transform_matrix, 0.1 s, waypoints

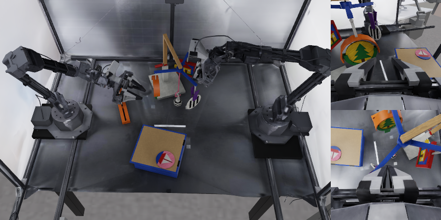R 54 -91 292, 9 52 -85, 99 -13 2, 0. L 32 124 209, -24 -95 -22, -97 25 0, 36. Camera -742 4 1206, 57 1 -82, 3 -100 0
right matrix: 0.095 0.992 0.086 0.054 0.846 -0.126 0.518 -0.091 0.525 0.024 -0.851 0.292; gripper: 0.000
left matrix: -0.053 -0.968 -0.245 0.032 -0.211 0.250 -0.945 0.124 0.976 0.001 -0.217 0.209; gripper: 0.036

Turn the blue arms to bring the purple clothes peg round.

right matrix: 0.057 0.997 0.048 0.032 0.846 -0.073 0.528 -0.056 0.530 0.011 -0.848 0.294
left matrix: -0.061 -0.969 -0.241 0.034 -0.222 0.248 -0.943 0.124 0.973 -0.004 -0.230 0.204
